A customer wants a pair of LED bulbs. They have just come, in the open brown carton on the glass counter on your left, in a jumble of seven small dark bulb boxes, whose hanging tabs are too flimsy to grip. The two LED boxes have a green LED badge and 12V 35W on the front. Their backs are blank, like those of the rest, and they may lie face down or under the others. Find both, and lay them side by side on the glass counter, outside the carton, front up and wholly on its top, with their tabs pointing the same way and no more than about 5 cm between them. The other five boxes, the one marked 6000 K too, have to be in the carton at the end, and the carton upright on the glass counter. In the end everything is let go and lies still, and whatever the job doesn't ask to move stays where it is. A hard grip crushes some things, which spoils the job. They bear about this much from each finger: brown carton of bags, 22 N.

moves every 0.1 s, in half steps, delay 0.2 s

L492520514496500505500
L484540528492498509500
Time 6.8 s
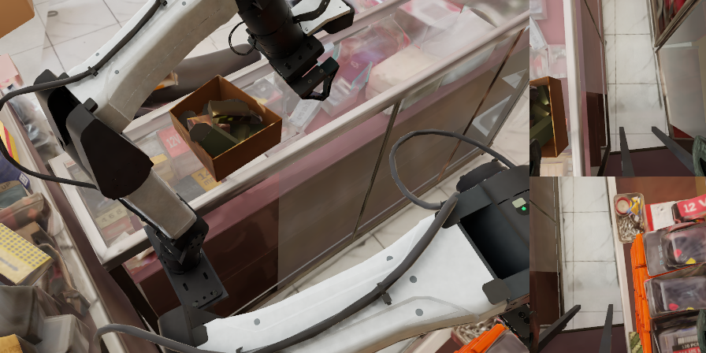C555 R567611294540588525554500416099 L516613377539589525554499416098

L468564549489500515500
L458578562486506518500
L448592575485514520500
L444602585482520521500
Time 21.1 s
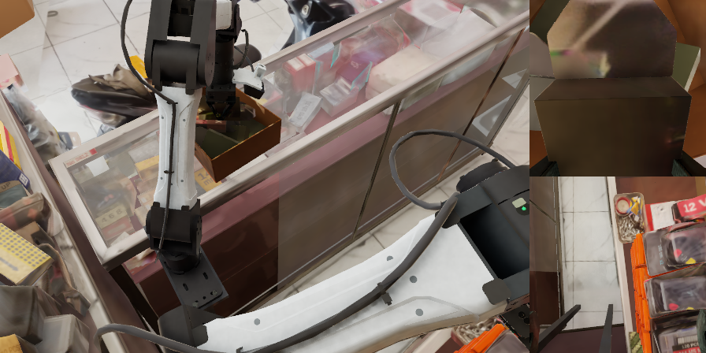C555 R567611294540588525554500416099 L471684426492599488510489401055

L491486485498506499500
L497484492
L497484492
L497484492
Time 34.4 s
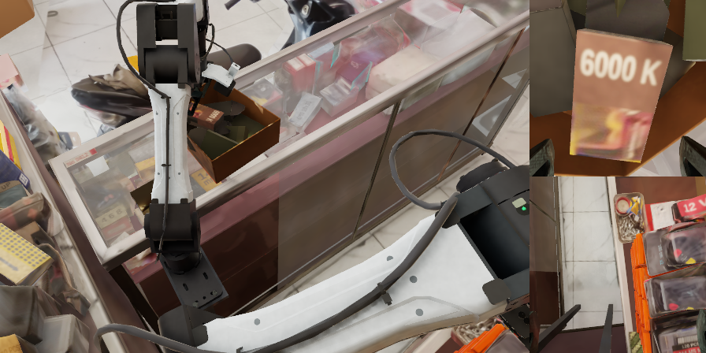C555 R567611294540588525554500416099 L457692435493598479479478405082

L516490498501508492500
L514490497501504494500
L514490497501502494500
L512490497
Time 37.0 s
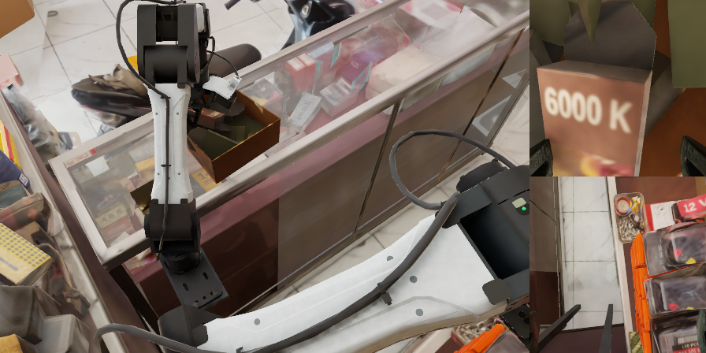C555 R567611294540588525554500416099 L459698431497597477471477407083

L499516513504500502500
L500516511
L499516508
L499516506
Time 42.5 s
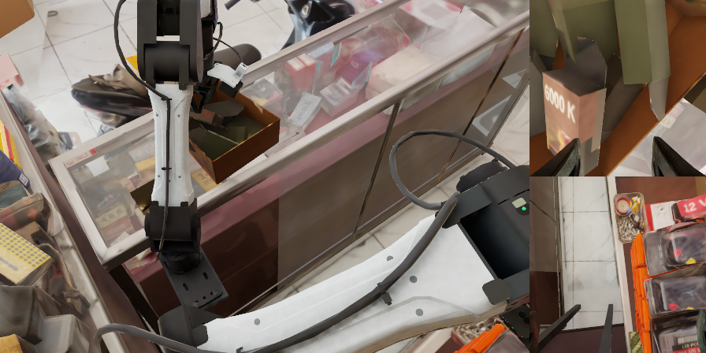C555 R567611294540588525554500416099 L464684425493596473472472408048

L528542451482474521500
L504538476491476516500
L492530488495482511500
L489522495497488507500
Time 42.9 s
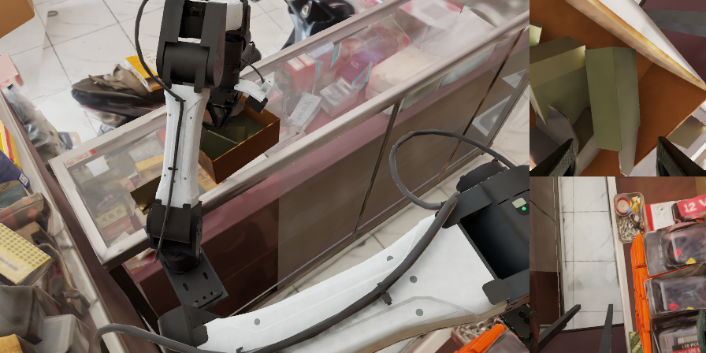C555 R567611294540588525554500416099 L475687416486592464481462410052

L489518495496492505500
L491516496495494502500
L491516496495494502500
L493516495495496502500
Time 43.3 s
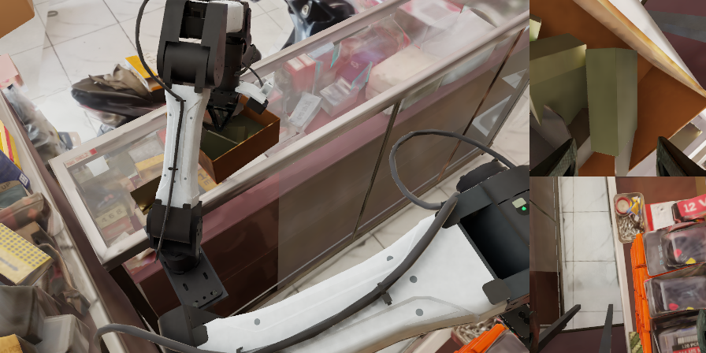C555 R567611294540588525554500416098 L475688416486592464486462409052

L493516495495496502500
L493516495495496502500
L495516496495496502500
L496516494495498502500
L500512496
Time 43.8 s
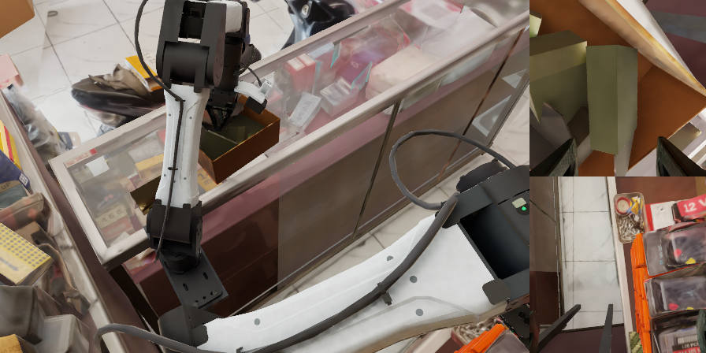C555 R567611294540588525554500416098 L474688416486592463488461409052

L500504500
hold
hold
hold
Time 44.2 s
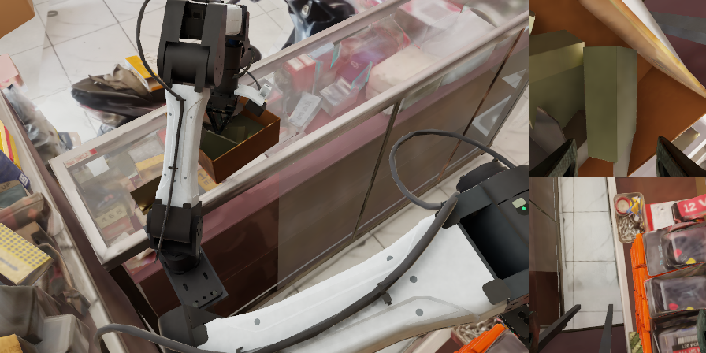C555 R567611294540588525554500416098 L474690415485591461489460409052

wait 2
L496498500501498498500
L487500499502496496500
L486508492500494496500
L487518485498496495500
L494532478496498494500
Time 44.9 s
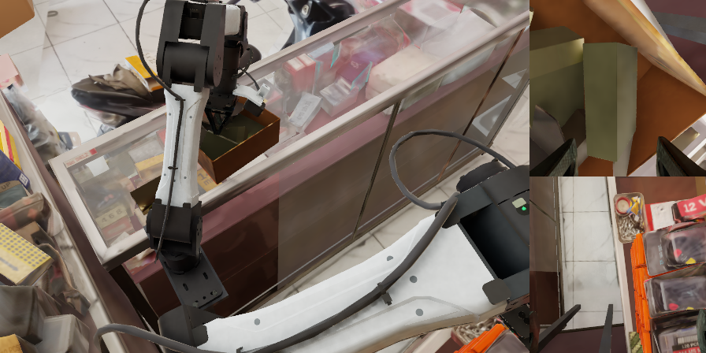C555 R567611294540588525554500416098 L472691415486591461491460409052

L500542474494502493500
L504546471493502495500
L504548471493504495500
L506538481496504494500
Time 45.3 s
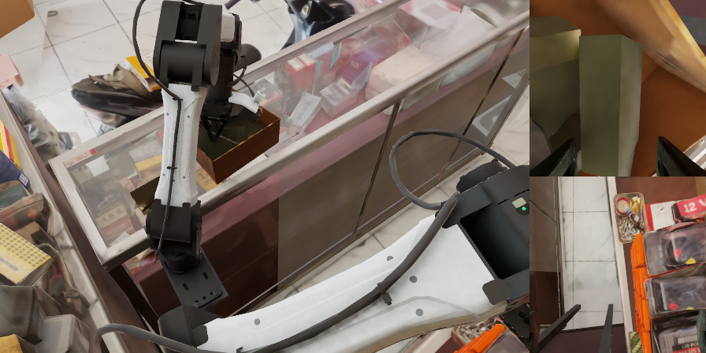C555 R567611294540588525554500416098 L470696413487591460492459409052

L507526490501504494500
L510514498502504494500
L510506498501504494500
L509502495501504494500
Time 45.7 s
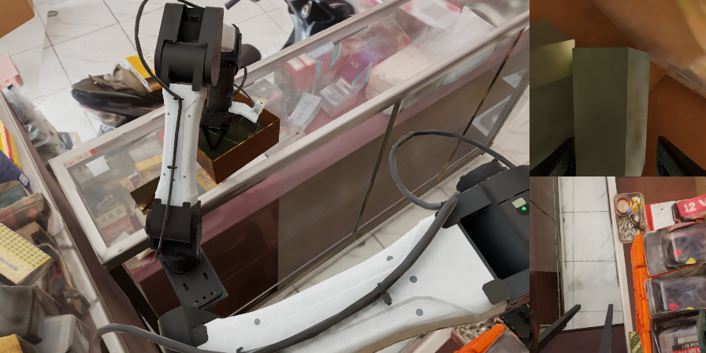C555 R567611294540588525554500416098 L470701412487591460491459409052

L511502496501504494500
L509502495501502494500
L509502495501502494500
L509502495500502496500
L510500498
L509498500
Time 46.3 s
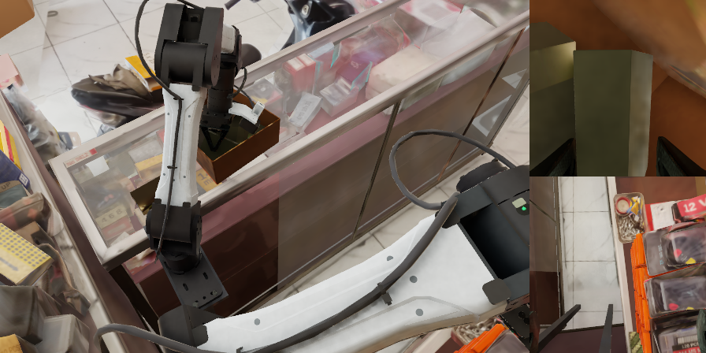C555 R567611294540588525554500416098 L470702412487591461491459409052

L504498500
L503498499
L502496501
L501496503
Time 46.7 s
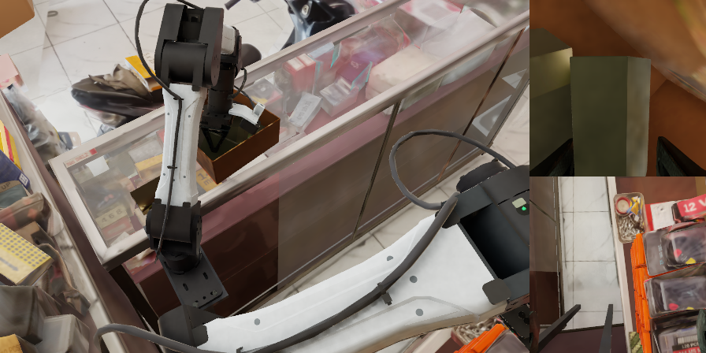C555 R567611294540588525554500416098 L471702411488591460490459409052

L501496503
L500496504
L499496502
L498496504
L500496504
L501496503
L501496503501500498465
L498496504501500498465
L501496503500500500483
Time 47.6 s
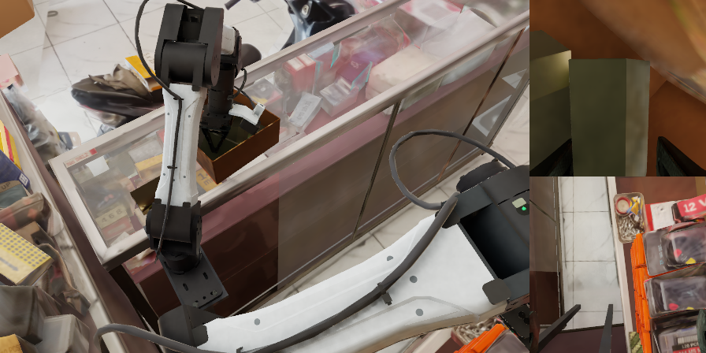C555 R567611294540588525554500416098 L471702411488591460490459409043

L500496504502500501495
L500498504
L500498504
L500496504
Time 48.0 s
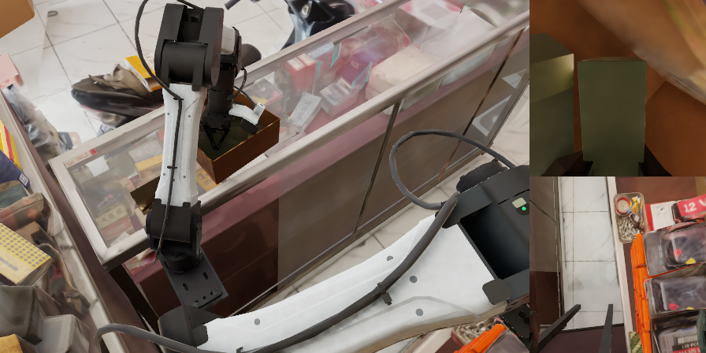C555 R567611294540588525554500416098 L471702411489591460489459410022

L503482514504500500506
L506466527509500500500
L513446530512502498500
L518432530514502497500
L523408527520496494500
L524394521524490491500
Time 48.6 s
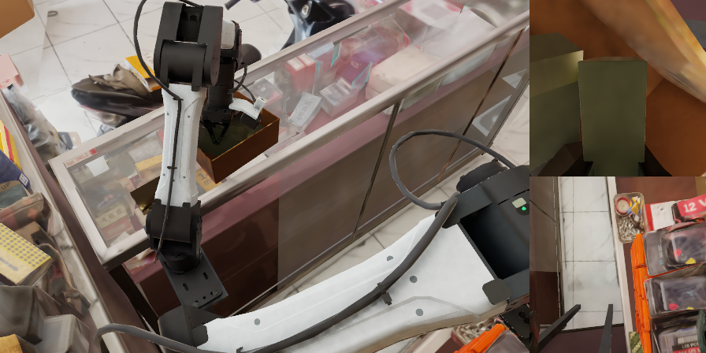C555 R567611294540588525554500416098 L472698413489592462489461408022

L526390516531480485500
L528394512536474478500
L527422508529472478500
L530454502519474478500
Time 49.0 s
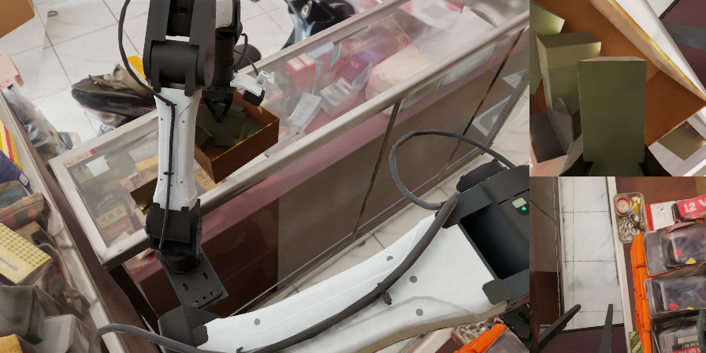C555 R567611294540588525554500416098 L475680418495597477491477403022

L519492495503482484500
L511512490493488491500
L505516489493492495500
L500516489493494497500
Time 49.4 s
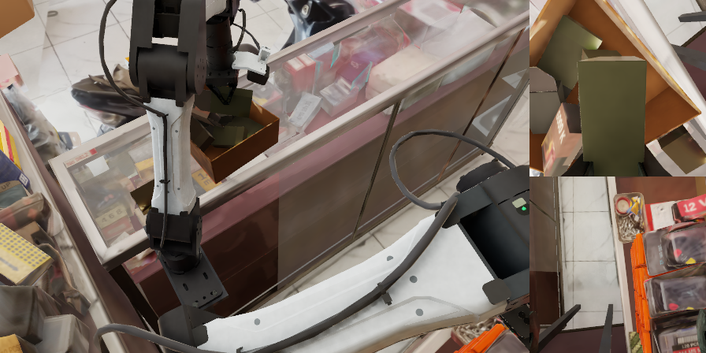C555 R567611294540588525554500416098 L479670420506599490499490400022

L500516489492494499500
L498516490494494499500
L500516491494496498500
L498516490494496499500
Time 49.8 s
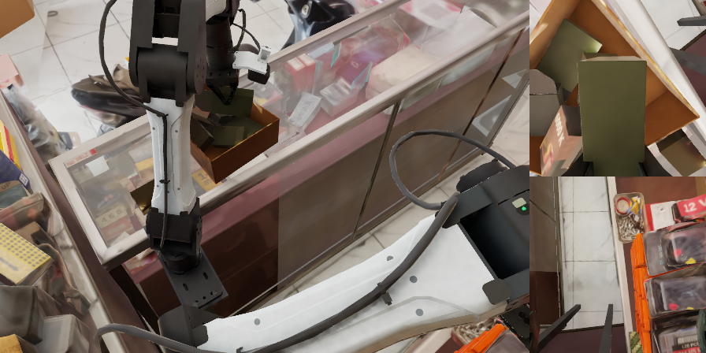C555 R567611294540588525554500416098 L479670420507599490499490400022

L499514493494496499500
L498512495
L500510496
L500510496
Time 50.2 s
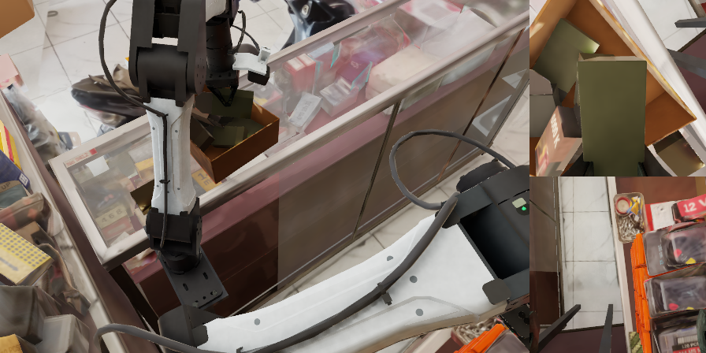C555 R567611294540588525554500416098 L479671419507599489501489401022

L499508497
L499508497
L499506497
hold
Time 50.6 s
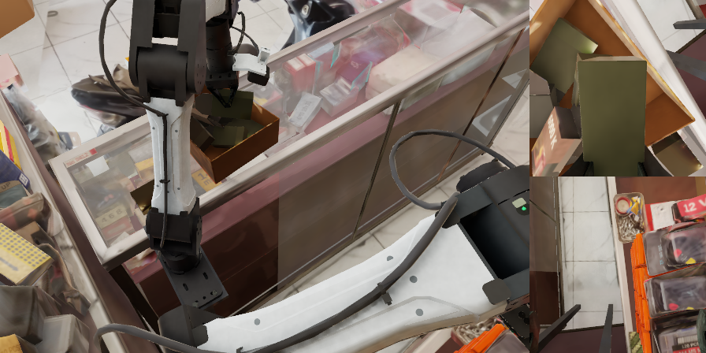C555 R567611294540588525554500416098 L479672419508599488502488401022

hold
hold
L519502517503500499500
L537504531
L572502560507492494500
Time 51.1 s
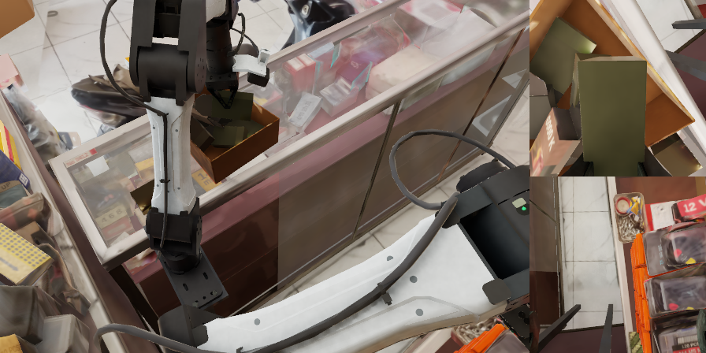C555 R567611294540588525554500416098 L479672418508599487502487401022

L603490584512486492500
L632484603516478487500
L645484609515470487500
L645488609513464484500
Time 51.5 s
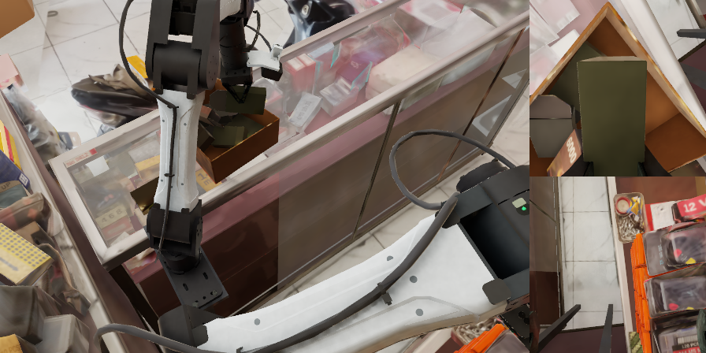C555 R567611294540588525554500416098 L489675428510599490505489401022

L641492603512460483500
L615514583508464486500
L594534565507466488500
L550570520496474494500
